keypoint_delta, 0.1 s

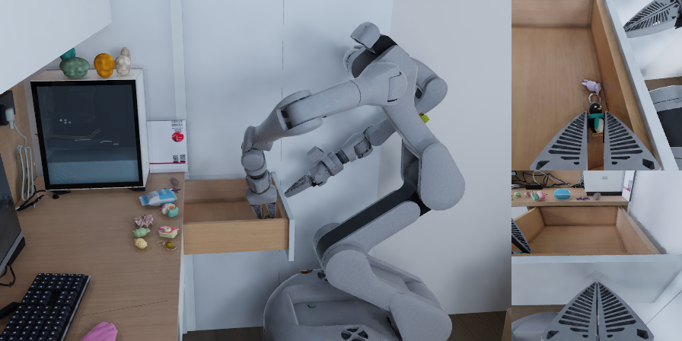R 126 822 1988, -81 57 -8, -10 1 100, 0. L 39 828 1784, 15 88 46, 99 -13 -6, 27. Camera 768, 0 34 94, 100 0 0

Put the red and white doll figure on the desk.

R500500500 L497458500471503502524495498
